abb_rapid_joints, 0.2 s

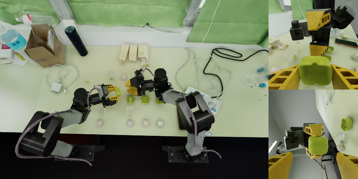R joints 24 120 58 51 -73 85, 336 17 149, -13 99 -5, -9 -6 -99, 69. L joints -17 99 26 62 52 4, 309 80 142, 35 -93 -12, -93 -36 8, 44. Camera 70 -26 903, 32 1 -95, 1 -100 -1
T_ROB_R: MoveAbsJ [24.1,120.4,57.8,51.5,-72.8,85.0], vmax, fine, tool0;
T_ROB_R: g_MoveTo 68.6;
T_ROB_L: MoveAbsJ [-16.6,98.7,25.7,62.0,52.4,3.6], vmax, fine, tool0;
T_ROB_L: g_MoveTo 43.5;

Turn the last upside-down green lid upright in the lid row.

T_ROB_R: MoveAbsJ [18.6,115.9,72.7,-6.6,-78.6,45.0], vmax, fine, tool0;
T_ROB_R: g_MoveTo 67.9;
T_ROB_L: MoveAbsJ [-15.6,88.9,31.4,32.6,53.9,23.0], vmax, fine, tool0;
T_ROB_L: g_MoveTo 29.1;
